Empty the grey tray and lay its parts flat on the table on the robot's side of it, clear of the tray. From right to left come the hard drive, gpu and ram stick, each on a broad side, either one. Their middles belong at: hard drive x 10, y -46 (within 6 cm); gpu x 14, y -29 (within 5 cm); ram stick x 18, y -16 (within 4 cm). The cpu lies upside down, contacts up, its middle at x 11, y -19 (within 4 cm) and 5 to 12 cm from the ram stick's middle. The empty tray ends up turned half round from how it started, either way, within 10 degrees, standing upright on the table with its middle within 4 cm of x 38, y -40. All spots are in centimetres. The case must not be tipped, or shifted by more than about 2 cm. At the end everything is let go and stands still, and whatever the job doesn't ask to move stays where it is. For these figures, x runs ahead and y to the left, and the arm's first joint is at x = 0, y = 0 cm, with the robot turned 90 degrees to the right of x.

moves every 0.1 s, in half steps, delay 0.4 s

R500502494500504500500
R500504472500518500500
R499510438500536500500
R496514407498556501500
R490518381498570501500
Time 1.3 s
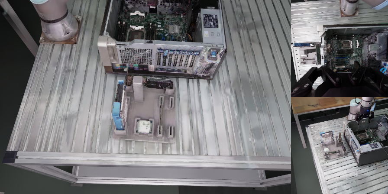C563 R507619398498600502511498599090

R480522362498582501500
R467526345497588499500
R454528340497594499500
R442530340497596499500
R431530345498594501500
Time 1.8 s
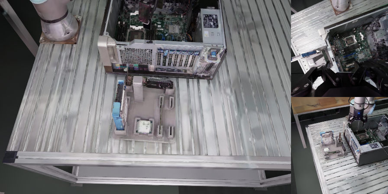C563 R505622377498600502552499585090

R425530358498588501500
R425528375498578501500
R431524396497566499500
R443518421497550499500
R462510453500532500500
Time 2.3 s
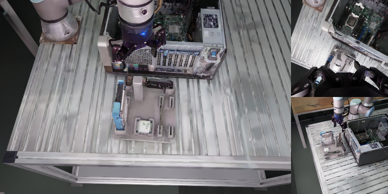C563 R492629341499600501596500528090

R483504479500514500500
R495500493
hold
hold
hold
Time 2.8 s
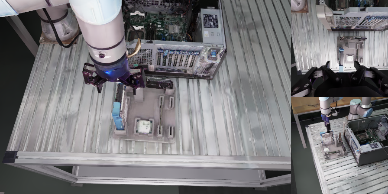C563 R480633325500600500600500491090

R500510500500500500491
R503522501500500500491
R503532501500500500482
R503532501500500500490
R503530501500500500482
R503530503500498500491
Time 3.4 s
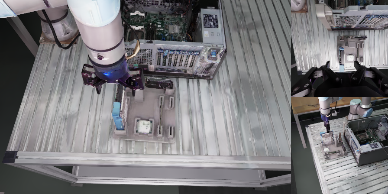C563 R480634325500600500600500491082

R503530503500498500485
R503528501500498500493
R503524501503500501488
R501522502503500501494
R501522502500500500489
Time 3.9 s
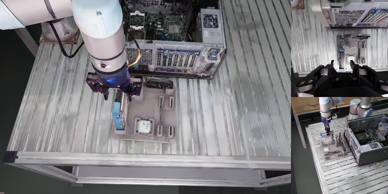C563 R481641325500600500600500492063

R500522500500500500494
R500516500500500500460
R500508500500500500460
R500500500500500500460
R500500500500500500471
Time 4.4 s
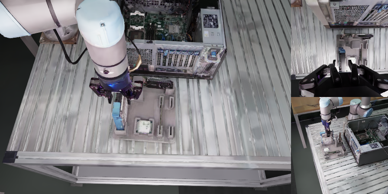C563 R481646325500600500600500492046

R500498500500500500475
R502500499500500500475
R500500500500500500475
hold
hold
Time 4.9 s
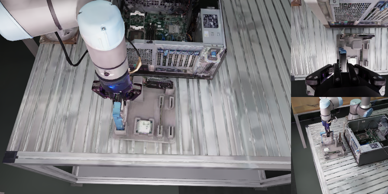C563 R481647325500600500600500492025

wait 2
R500488500
R500478500
R502468499
R501468497
R501468497
R502468499
R502468499
R500468500
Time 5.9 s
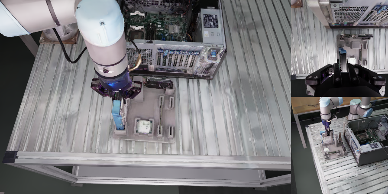C563 R481643325500600500600500492025

R500470500
R497468499503500497490
R494470500507498491490
R489470500511496485490
R487474501512494482490
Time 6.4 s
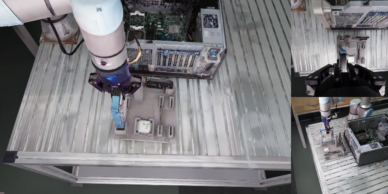C563 R481637326500600500600500492025

R487472499514494482490
R486474501514494482490
R486472501516494481490
R484474502514494482490
R485474500516494481490
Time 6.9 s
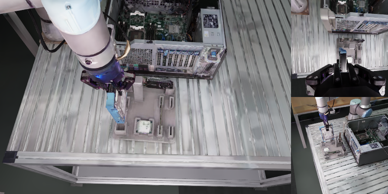C563 R479631326510599509599490495025

R490486502511496489490
R497492499505498496490
hold
hold
hold
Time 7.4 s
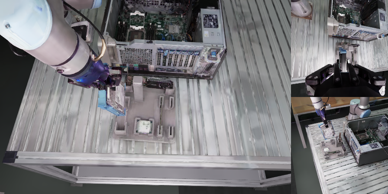C563 R475625326523595522597477497025

R494502496501500497490
R471514486504500494490
R437530471506500487490
R404546463507500480490
R381554459506500472490
R364558461504500466490
R358558466501502463490
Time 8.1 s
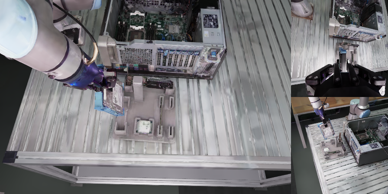C563 R470627324526594523597474497025

R359552474496506463490
R370546480492508464490
R386538489490508469490
R412528494491508476490
R445516498494506485490
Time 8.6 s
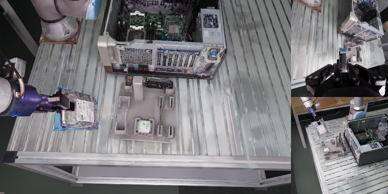C563 R440640315549584524587450496025

R477508501497502493490
R494504502
hold
hold
hold
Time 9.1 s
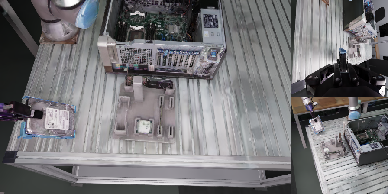C563 R422645313564575516577436495025

R500510500494506491490
R500520500489510483490
R499528498483512479490
R501526497483510479490
R501526497486510482490
R499524498489508483490
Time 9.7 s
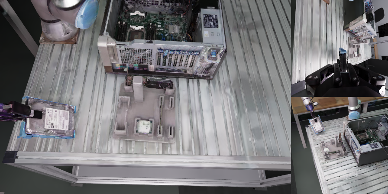C563 R422647314568573512574432495025

R499524498491506488490
R499522498493504492490
R499520498
R499518498
R500512500500500500514
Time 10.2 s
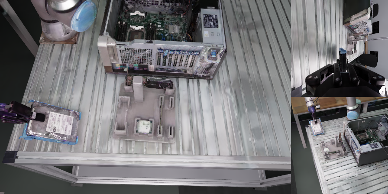C563 R422653313578563500563422498025

R502504499500500500508
R502500499500500500508
hold
hold
hold
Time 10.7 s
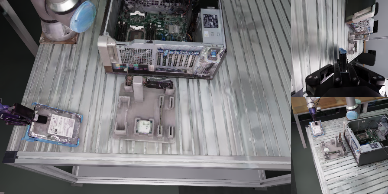C563 R422656313579562499562421499030

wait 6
R494508500500500500508
R487516501500500500508
R481522501500500500516
R481522501500500500509
R483522500500500500513
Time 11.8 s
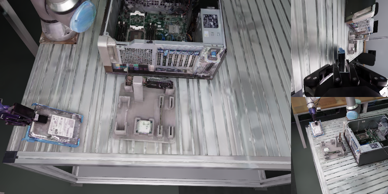C563 R422657313579562499562421499033

R483522500500500500506
R483522500500500500508
R483522500
R483522500
R483520500
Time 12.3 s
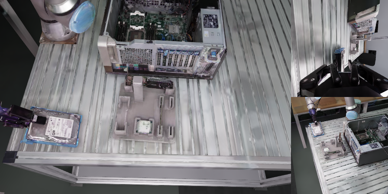C563 R419662313579562499562421499053

R481520501
R481520501
R477514502
R475506501
R478490500
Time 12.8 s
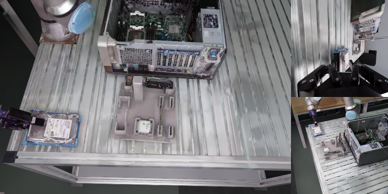C563 R415666313579562499562421499057

R485480500
R490472502
R492470501
R498472501511496506500
R504474499524490512500
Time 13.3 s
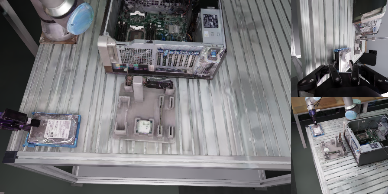C563 R411667313579562499562421499057

R509474501533486517494
R510476503532486515494
R511476502532486515490
R511478500532486515500
R511478500534486517492
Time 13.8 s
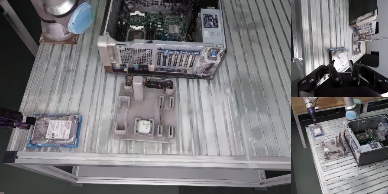C563 R411660313575566510566426493057

R510478503534486517500
R510476503533486517492
R510476503532486515500
R507486502521492509500
R503496501510496505500
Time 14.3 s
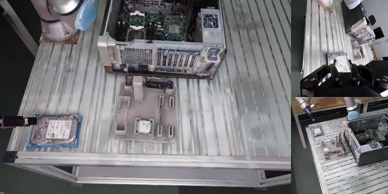C563 R414655313564569535576438483044

hold
hold
hold
hold
R509500496
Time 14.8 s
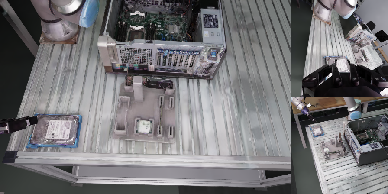C563 R415652314556567549582446479039

R542502486505496507500
R590504473511494513500
R640508469517490521500
R683512473519488527500
R718516486519484533500
R740518505519484538500
R752518530515484539500
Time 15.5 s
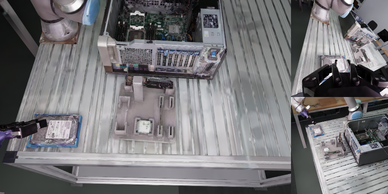C563 R428653310550568555586454479039

R749520555513486538500
R730518573508488536500
R696518578505490530500
R651514572502492523500
R592510550501494514500
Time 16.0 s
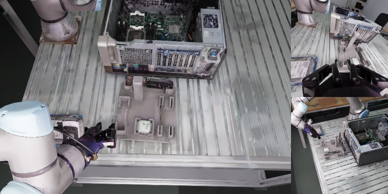C563 R482657312522570568598483486039

R540504525500498506500
R509500505
hold
hold
hold
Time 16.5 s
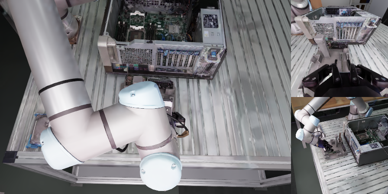C563 R513660326506571571600500492039

R499510498500500500493
R499520498500500500493
R499530496500500500486
R497532499500500500493
R497530499500500500490
R496528501
R498524501501500502494
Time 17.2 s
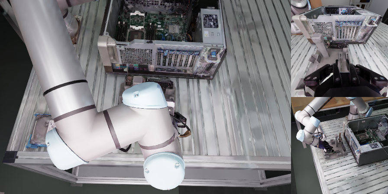C563 R514662326506571571600500492032

R498524501
R500516500500500500477
R500508500500500500479
R499502503500500500480
hold
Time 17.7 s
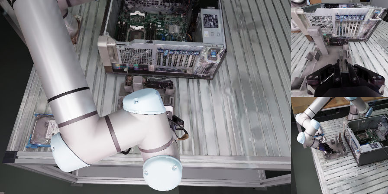C563 R513668325506571571600500492020

hold
hold
hold
hold
hold
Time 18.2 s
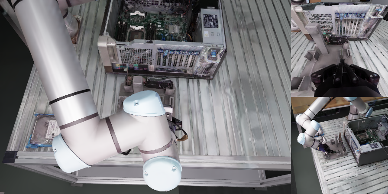C563 R513669325506571570600500492001

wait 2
R500490500
R500482500
R500472500
R500470500
R499470498
R501472497
R500474494502498489498
R498474490503498481498
R499482492504500483498
R500490496502500493498
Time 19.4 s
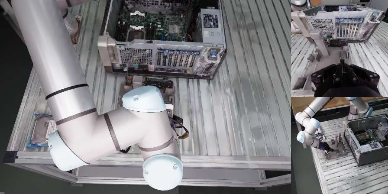C563 R513663326506570571600500492001

R501496497
hold
hold
hold
R477494492499500498498
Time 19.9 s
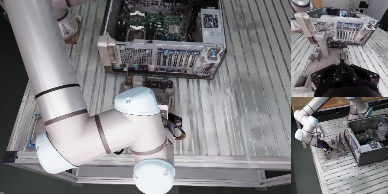C563 R513660324511568572599492492001

R422480470501500491498
R352464451501500480498
R301450447502500473498
R289448460501500470498
R313452479502500471498
R375468493501502480498
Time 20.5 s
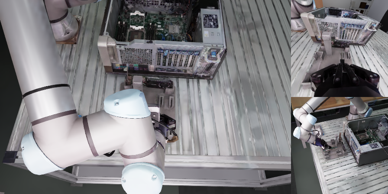C563 R501657320515567572599486492001

R442484501501502491498
R487496501
hold
hold
hold
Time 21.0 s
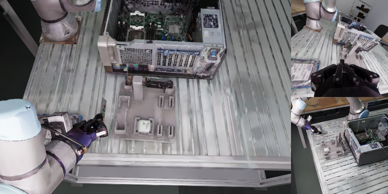C563 R465648314527563573595469491001

R496502506
R486504520499500496498
R472508543500500494498
R458510568499500492498
R448516591498500490498
R445520612497500488498
R446526631499500486498
R453530647499502486498
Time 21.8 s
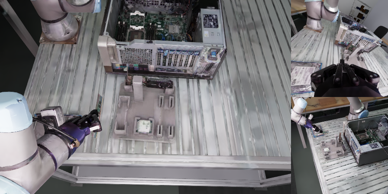C563 R461650321529562573594466491001

R461534657496502484498
R473536661496502484498
R485538658496502484498
R493536653497502486498
R503534639497502488498
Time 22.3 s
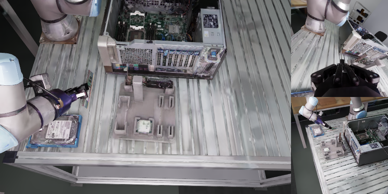C563 R449656351537560571589456491001

R507530616498500490498
R509524589497500493498
R506514554
R503506525
R500502506
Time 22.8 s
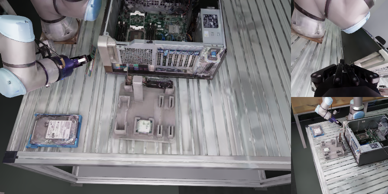C563 R448664384544557570584446491001

hold
hold
hold
R503510501498502490498
R505518502495504481498
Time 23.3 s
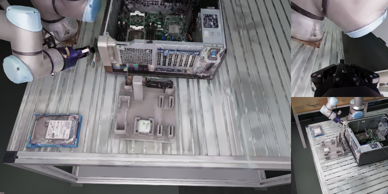C563 R449665391545557569583445492001

R506522504495504481498
R503520503496502489498
R501518502
R501518502
R501510502499500498514
R503504501499500498506
R502500499500500500506
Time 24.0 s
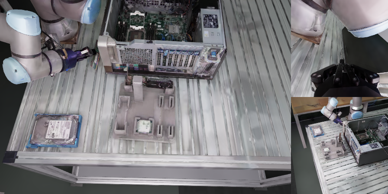C563 R449670392552555566577436493001

R502500499502500499495
hold
hold
hold
hold
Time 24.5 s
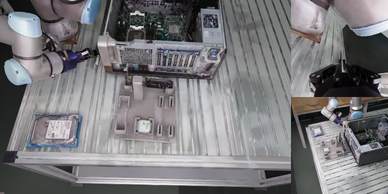C563 R450671392552554566576436493007

hold
hold
hold
hold
R492496501500500500507
